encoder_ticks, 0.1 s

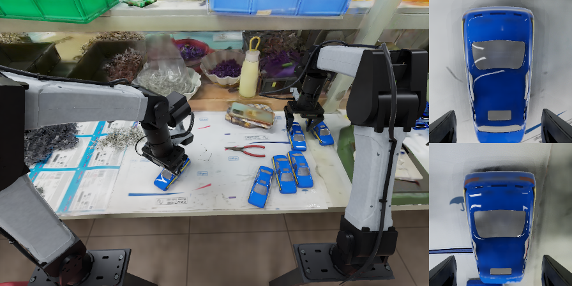R joints 0 130 109 -77 -1 4, 403 -309 45, -15 1 -99, -7 -100 0, 67. L joints -36 102 67 -55 0 -2, 251 127 43, 0 -1 -100, -56 -83 0, 66. Camera -79 0 549, 64 -2 -77, -3 -100 0
2043,3527,3283,1168,2038,2091,67,1639,3205,2808,1425,2052,2026,66

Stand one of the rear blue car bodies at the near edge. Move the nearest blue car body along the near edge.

2041,3536,3241,1212,2037,2088,66,1639,3227,2776,1472,2053,2026,65
